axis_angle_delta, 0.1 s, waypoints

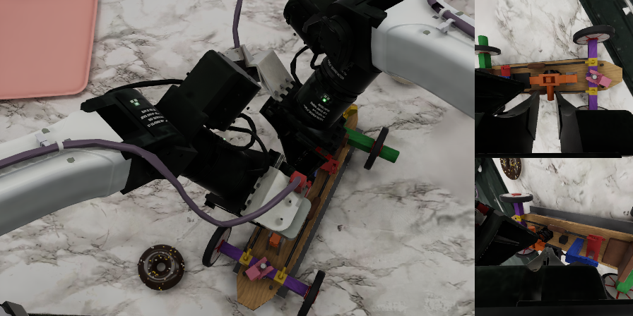R 241 -38 122, -30 50 -81, 79 -34 -51, 0. L 197 -9 120, -19 -70 -69, -87 45 -22, 23. Camera 1 -1 697, 41 6 -91, 4 -100 -5

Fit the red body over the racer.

right position: -0.1 0.0 0.0; rotation: -0.46 0.88 -0.12 0.4; gripper: 0.0
left position: -0.1 0.5 0.8; rotation: 0.91 0.13 0.39 0.8; gripper: 2.3
